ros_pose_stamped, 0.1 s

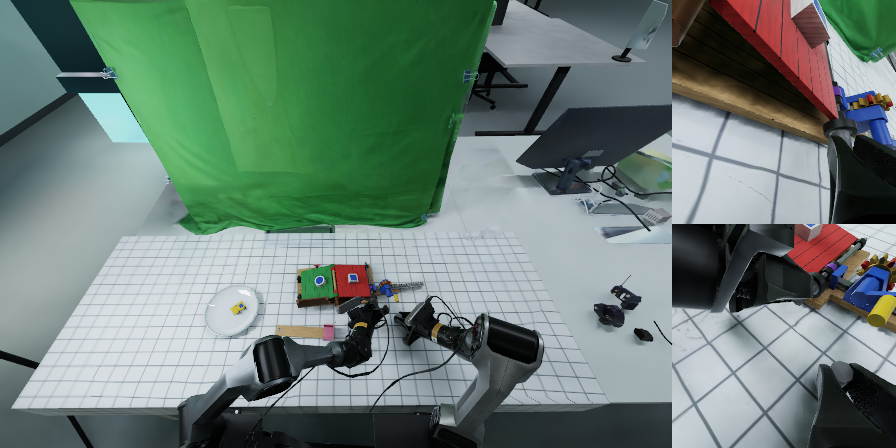R 297 -234 28, 56 60 -57, 74 -68 1, 16. L 337 -143 39, 83 -29 -48, 11 -76 64, 13. Camera -58 -43 899, 65 2 -76, 2 -100 -1
right_pose: {position: {x: 0.2966, y: -0.2341, z: 0.0278}, orientation: {x: -0.811, y: -0.359, z: -0.424, w: 0.184}}
right_gripper: {position: 0.0163}
left_pose: {position: {x: 0.3373, y: -0.1433, z: 0.0393}, orientation: {x: 0.835, y: 0.206, z: 0.426, w: 0.280}}
left_gripper: {position: 0.0127}

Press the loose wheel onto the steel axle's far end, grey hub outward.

right_pose: {position: {x: 0.2962, y: -0.2354, z: 0.0383}, orientation: {x: -0.812, y: -0.358, z: -0.425, w: 0.183}}
right_gripper: {position: 0.0000}
left_pose: {position: {x: 0.3372, y: -0.1433, z: 0.0392}, orientation: {x: 0.835, y: 0.206, z: 0.426, w: 0.280}}
left_gripper: {position: 0.0000}
